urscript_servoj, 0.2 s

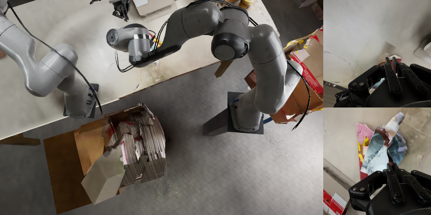R joints 57 46 22 -85 -43 111 41, 267 144 72, 34 -26 -91, -74 52 -42, 9. L joints 59 56 -82 -130 48 121 64, 438 252 115, -19 -20 -96, 86 -50 -6, 12. Camera -304 -10 1147, 22 1 -98, 8 -100 0
servoj([1.0011, 0.8039, 0.3822, -1.4751, -0.7526, 1.9347, 0.7099]) # right
rq_move(228) # right
servoj([1.0314, 0.9699, -1.4276, -2.2767, 0.8428, 2.1131, 1.1190]) # left
rq_move(221) # left

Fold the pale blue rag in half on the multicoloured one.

rq_move(254) # right
servoj([0.8977, 0.9204, -1.3571, -2.2699, 0.9109, 2.1764, 1.0615]) # left
rq_move(220) # left
